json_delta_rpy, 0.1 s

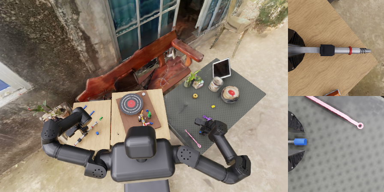R 206 -527 32, 4 8 -100, 88 -48 0, 34. L 271 485 60, -20 18 -96, 68 74 0, 12. Camera -93 -20 1300, 49 -3 -87, -9 -100 -2

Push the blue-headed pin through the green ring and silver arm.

{"right": {"position": {"x": -0.3, "y": 0.3, "z": -4.2}}, "left": {"grip": 0.00}}
